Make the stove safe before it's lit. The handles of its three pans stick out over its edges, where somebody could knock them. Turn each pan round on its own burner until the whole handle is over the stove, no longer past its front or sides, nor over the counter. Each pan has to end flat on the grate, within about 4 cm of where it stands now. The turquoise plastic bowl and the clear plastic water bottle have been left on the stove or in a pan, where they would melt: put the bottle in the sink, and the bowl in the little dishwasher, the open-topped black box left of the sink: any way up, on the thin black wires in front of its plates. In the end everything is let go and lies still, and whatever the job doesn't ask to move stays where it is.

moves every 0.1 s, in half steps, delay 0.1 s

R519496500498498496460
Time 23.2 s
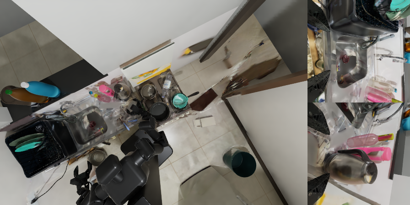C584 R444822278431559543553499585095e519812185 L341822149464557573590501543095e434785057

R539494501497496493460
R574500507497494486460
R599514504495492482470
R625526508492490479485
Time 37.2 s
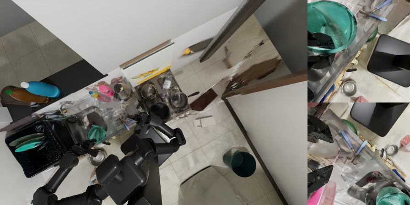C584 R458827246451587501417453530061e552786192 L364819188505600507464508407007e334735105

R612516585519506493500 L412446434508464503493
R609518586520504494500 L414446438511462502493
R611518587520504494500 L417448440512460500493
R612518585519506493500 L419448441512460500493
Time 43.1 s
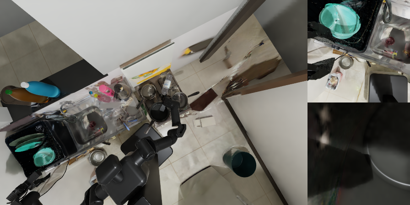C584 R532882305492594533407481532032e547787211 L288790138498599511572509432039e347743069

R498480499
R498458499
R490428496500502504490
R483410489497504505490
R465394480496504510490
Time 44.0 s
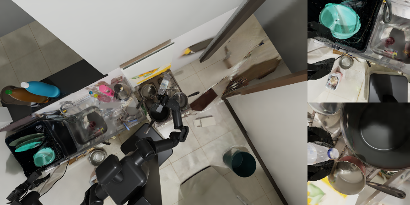C584 R516846296480595526414471541032e551784205 L288790138498599511572509432039e347743069

R412420444484508521490
R406426443484510521490
R401430439486510522490
R396434436485510524490
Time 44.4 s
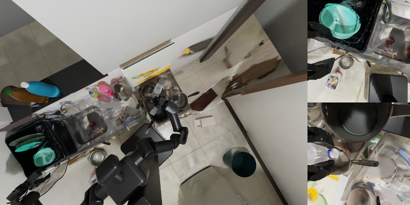C584 R497831284467593516423464552032e552784201 L288790138498599511572509432039e347743069

R392438436482510524490e509490489
R388442434479508525490e514480497
R394448428479506522490
R391450429479508522490
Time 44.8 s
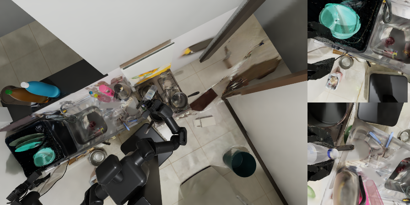C584 R474818271452587506435459564032e552785200 L288790138498599511572509432039e347743069

R386450430479508522490e495504516
R383452430481504523490e496500526
R387458428483502520490
R384462429483500520490
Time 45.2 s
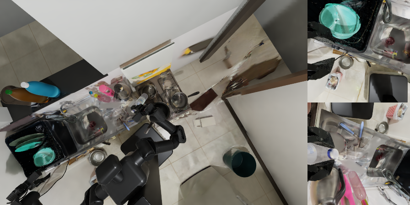C584 R451809257438579497447461575032e550786204 L288790138498599511572509432039e347743069

R381464427485496519490
R380470428489494517490
R378474427491492518490
R378484427496486517490
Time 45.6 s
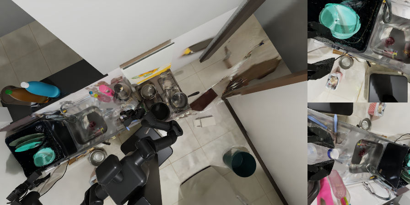C584 R427804244429569489451462579032e543789216 L288790138498599511572509432039e347743069

R378492427502484515490
R383506430509482513490
R388514434512478510490
R396532441520474506490
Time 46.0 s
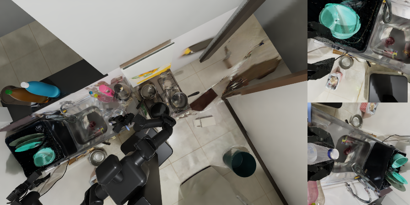C584 R403806230424563483447455571032e530791231 L288790138498599511572509432039e347743069

R397542446527470506490
R404558450534464503490
R408568455539462501490
R418580462542460498490
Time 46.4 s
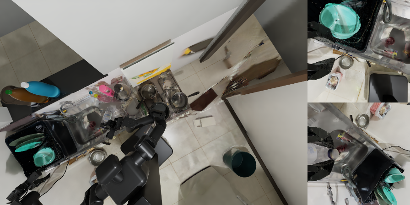C584 R383818221427566482434438544032e514793240 L288790138498599511572509432039e347743069

R425588464543458496490
R428598471543458496490
R427604470543456496490
R427608473538458496490
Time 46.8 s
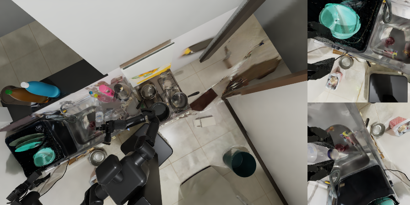C584 R369839215434573482426433500032e496795243 L288790138498599511572509432039e347743069

R427610473535462496490
R432614476531466496490
R437616472527468496490
R443612478521474497490
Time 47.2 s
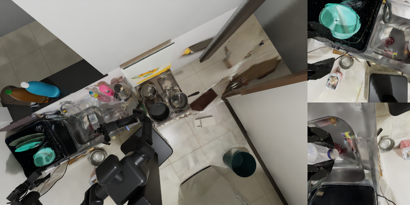C584 R356863210441579484428439466031e478796240 L288790138498599511572509432039e347743069

R448610477517478496490
R460596484511486498490
R469580485506492499490
R479562489
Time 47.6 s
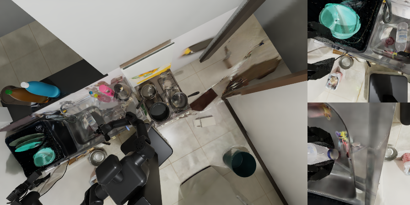C584 R348884208443581484432443453031e463797233 L288790138498599511572509432039e347743069

R485546490e460494477
R488530492e469492485
R491522499503498499490
R494510498
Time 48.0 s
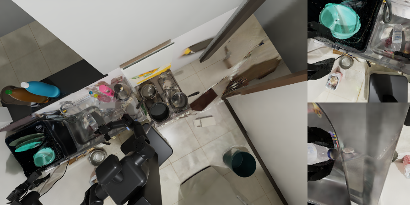C584 R345891207444581485432444452031e457797229 L288790138498599511572509432039e347743069

R498502496
R498498496
R498498496
hold
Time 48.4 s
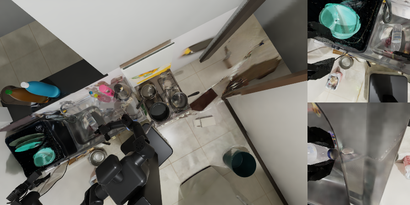C584 R345892206444581485432444452031e456797228 L288790138498599511572509432039e347743069

hold
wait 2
R500500500500500500526
R502498501500500500526
R502498501500500500522
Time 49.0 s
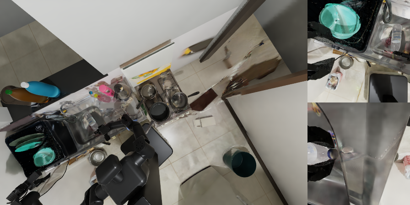C584 R345891206444581484433444452046e456797229 L288790138498599511572509432039e347743069

R502498501500500500510
R512484503
R521470504
R531456510
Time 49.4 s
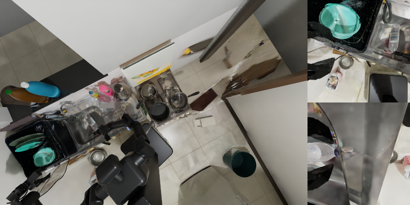C584 R347888206444581485433444451055e460797231 L288790138498599511572509432039e347743069

R540448511
R542438515
R541432517497500501500
R551428528489506498500
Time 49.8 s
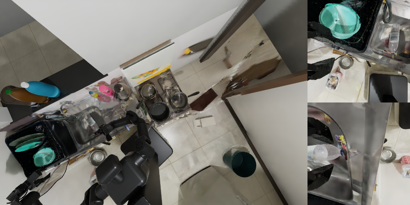C584 R355876208444581484433444452055e471795239 L288790138498599511572509432039e347743069

R561428539484512499500
R570440554478516498500
R579456558472518496500
R585468568468522494500
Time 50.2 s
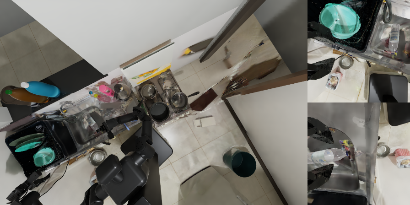C584 R368863216444579475428438469055e486791247 L288790138498599511572509432039e347743069

R588476570465524492500
R597484578463528488500
R606488584460532484500
R613492586467534477500
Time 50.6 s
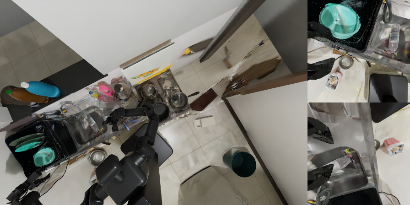C584 R386858229444574463420440502055e504784251 L288790138498599511572509432039e347743069

R618496587473536471500
R616494579478536467500e579458496
R618496575483538463500e573456494
R616494567489540462500
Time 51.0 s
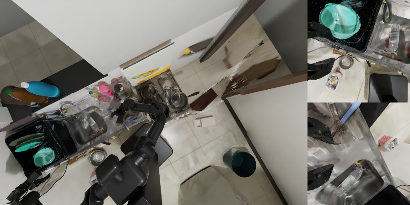C584 R409856246452580464414463534055e519774252 L288790138498599511572509432039e347743069

R621494567495540459500
R617492565500542460500
R616492564503544462500
R614492559508544462500
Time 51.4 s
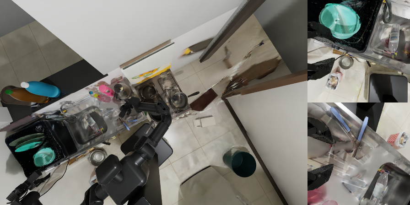C584 R433855260467591475422489562055e530763251 L288790138498599511572509432039e347743069

R614492559510544461500
R609492555513544465500
R604492557516544467500
R604492557519544470500
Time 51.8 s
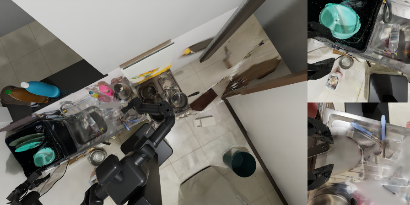C584 R457855272488599492447500585055e535755250 L288790138498599511572509432039e347743069

R602494556520546472500
R599498553522544476500
R594500550524540477500e503514495
R581506540519534481500e502520494
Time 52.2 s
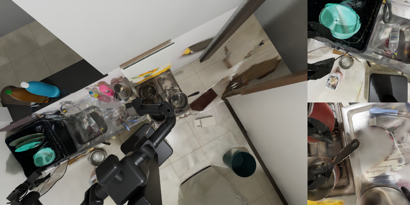C584 R478854286507599511477491597055e536754250 L288790138498599511572509432039e347743069

R568516524513528487500
R552518519511520490500
R534518517509514494500
R516514505502506497500
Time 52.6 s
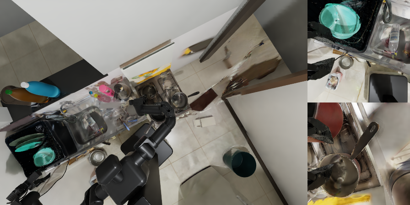C584 R489857291516597518491483598055e536757249 L288790138498599511572509432039e347743069

R506506499
hold
hold
hold
R502506501501506506489
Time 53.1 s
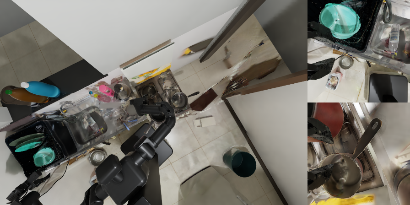C584 R490857291517597518492484598055e536758249 L288790138498599511572509432039e347743069

R502510504501510510489
R511522509501508506492
R513538509
R511558505
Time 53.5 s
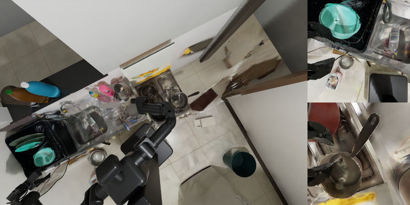C584 R490862293513598518497482598046e536759248 L288790138498599511572509432039e347743069

R512570508
R512562503
R509548501
R505534503
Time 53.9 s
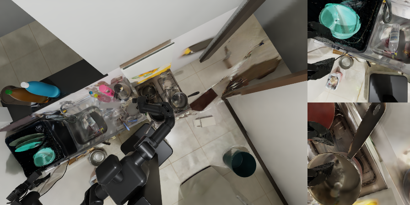C584 R492873294513598518497483598046e535765247 L288790138498599511572509432039e347743069

R504526500
R502514501
R502504501
hold
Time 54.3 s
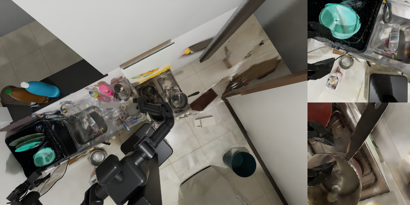C584 R492877294513598517497483598046e534767247 L288790138498599511572509432039e347743069

hold
hold
R500500500500500500460
R500500500500500500460
R500500500500500500464
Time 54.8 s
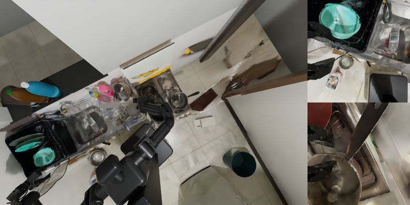C584 R492877294513598517497483598017e534767247 L288790138498599511572509432039e347743069

R500500500500500500482
hold
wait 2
R503480499500496500496
R507460500497492501496
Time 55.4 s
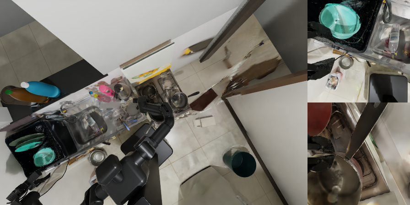C584 R492876293513598516496484599004e535764247 L288790138498599511572509432039e347743069

R518434509498478499496
R527420517501468498496
R539420517502458497496
R549424517500452496496
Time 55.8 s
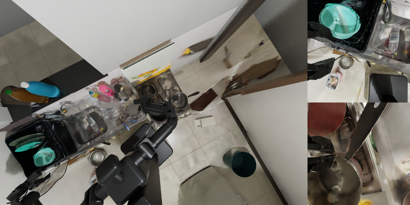C584 R494863294507598517475485596004e539747247 L288790138498599511572509432039e347743069

R554432520500450493496
R554438527500448493496
R549452527499448494496
R552460533500450493496
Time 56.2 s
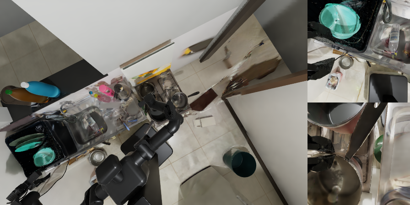C584 R501852297502599517439488578004e541726245 L288790138498599511572509432039e347743069

R546470536499452494496
R539478539500452496496
R533488542500450496496
R528494542498450496496
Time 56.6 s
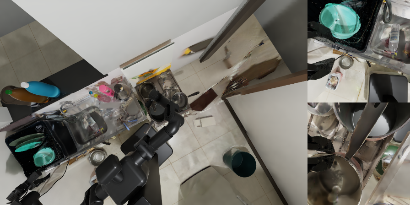C584 R509848303498599515413491549004e540721244 L288790138498599511572509432039e347743069

R517502544498452499496
R511508545500454500496e494548520
R504514538499460502496e495558518
R503518533498466499496
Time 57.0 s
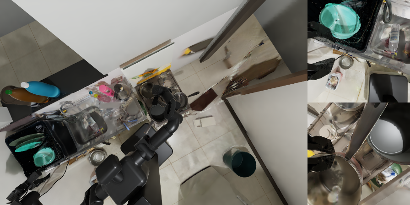C584 R512849310495599512401493515004e539730247 L288790138498599511572509432039e347743069

R497518527499474502496
R490516522500482504496
R489516521500484504496
R486516522500484504496
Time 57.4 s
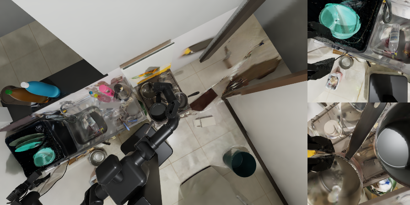C584 R515853313496600508400497496004e539745248 L288790138498599511572509432039e347743069

R474518526502484508496
R467518529502482508496
R472526529501480506496
R472532529501478506496
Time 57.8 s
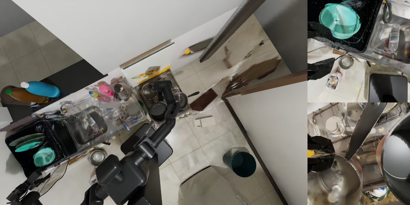C584 R515860317495600507402496482004e533759250 L288790138498599511572509432039e347743069

R469540526501478506496
R475548520500482504496
R481546514501488503496
R485538509501494503496
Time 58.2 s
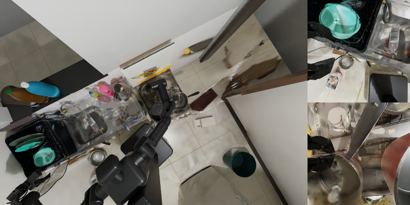C584 R512870320492600505405494469004e526765253 L288790138498599511572509432039e347743069

R491528506
R495522504
R492510505
R493502503
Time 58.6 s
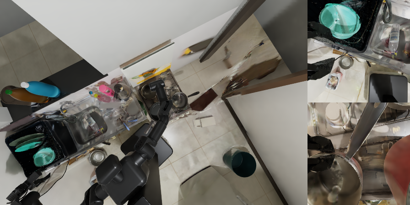C584 R511875320492600505405494468004e522768254 L288790138498599511572509432039e347743069

R496500502
R496500502
R496500502
R496500502
R496500502
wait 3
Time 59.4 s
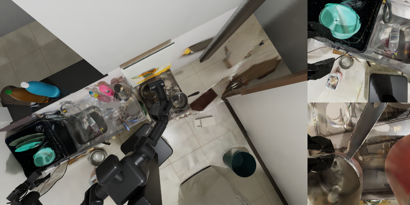C584 R510875321491599506406493468004e522768254 L288790138498599511572509432039e347743069

hold
R500498500500500500540
R500498500500500500540
R501496498501500498540
R503496499501500498540
R508480498498500499529
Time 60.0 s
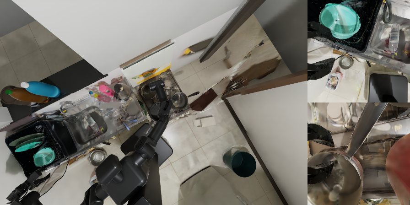C584 R510874321491599506406493468051e523767254 L288790138498599511572509432039e347743069

R509462496498500499518
R507438500500500500507
R512428496
R512434489498508496500
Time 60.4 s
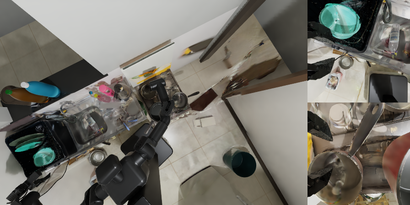C584 R510864320490599505406492468069e526763253 L288790138498599511572509432039e347743069

R510446480495516497500
R503454473491522499500
R506458468490526496500
R502464471492524497500e523474491
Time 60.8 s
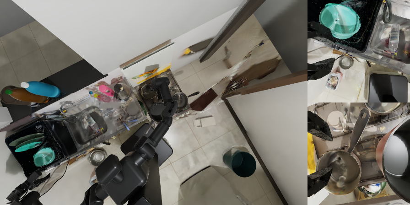C584 R509853315492600501402492483069e531758252 L288790138498599511572509432039e347743069

R509472468490522496500e527468491
R523476465489520491500
R514478464491520492500
R513482454491520492500
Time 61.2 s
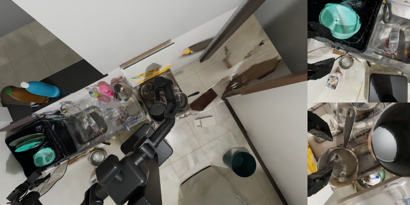C584 R507846309492600496400492501069e536751250 L288790138498599511572509432039e347743069

R517484444491520492500
R522486436489518491500
R521486430489516491500
R514484414488520492500
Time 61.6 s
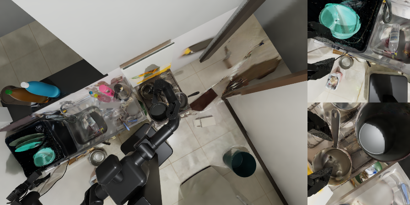C584 R506843298492599492402493517069e540734246 L288790138498599511572509432039e347743069

R511482398487522494500
R510484376488524497500
R504486363487526499500
R502488355487524499500
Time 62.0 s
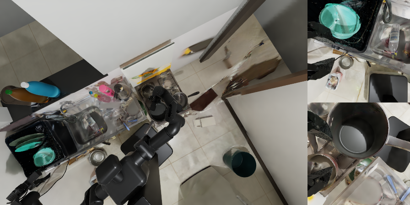C584 R505840275490598485407496535069e540714240 L288790138498599511572509432039e347743069

R497492356490522501500
R496494360490520501500
R495498366487520501500
R494504387490518501500
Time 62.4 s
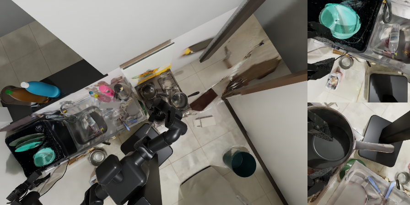C584 R504839248485597480413497550069e539702232 L288790138498599511572509432039e347743069

R495508404491514499500
R495512430493510500500
R495518452494506501500
R498514473
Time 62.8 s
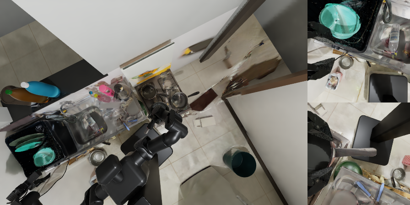C584 R502842234483596478418498557069e539700230 L288790138498599511572509432039e347743069

R500504486
R502500494e491496506
R502500494
R503500495
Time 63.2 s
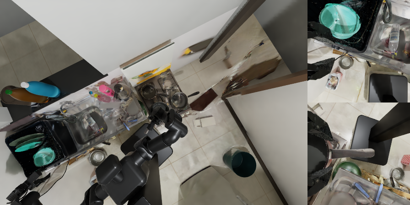C584 R502843233483596477418499557069e539700231 L288790138498599511572509432039e347743069

hold
hold
hold
hold
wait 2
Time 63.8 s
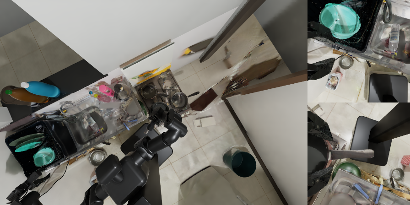C584 R502843232483596477418499557069e539701232 L288790138498599511572509432039e347743069

hold
R494514494
R491530487
R487544480
R487554480
R488548481
